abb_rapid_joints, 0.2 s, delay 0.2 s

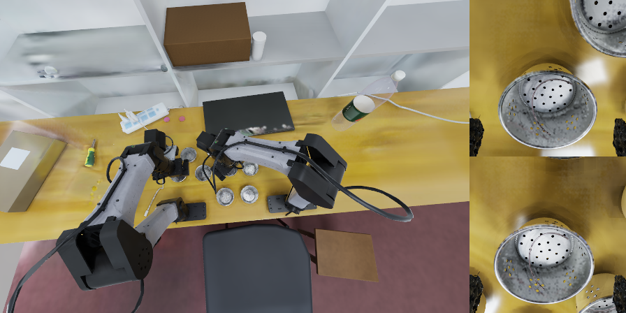R joints 56 100 66 -57 0 15, 169 16 59, 0 -2 -100, 64 -76 1, 94. L joints 6 68 38 -60 0 2, 163 246 59, 0 0 -100, 5 -100 0, 94. Camera 0 0 700, 32 -1 -95, -9 -100 -2
T_ROB_R: MoveAbsJ [55.8,100.1,66.4,-57.1,0.5,15.1], vmax, fine, tool0;
T_ROB_R: g_MoveTo 94.0;
T_ROB_L: MoveAbsJ [5.6,68.4,38.1,-59.6,0.0,1.9], vmax, fine, tool0;
T_ROB_L: g_MoveTo 94.0;

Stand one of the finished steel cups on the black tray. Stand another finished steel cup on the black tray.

T_ROB_R: MoveAbsJ [55.8,100.6,66.2,-56.4,0.2,14.9], vmax, fine, tool0;
T_ROB_L: MoveAbsJ [5.6,68.7,37.4,-58.8,0.0,1.7], vmax, fine, tool0;
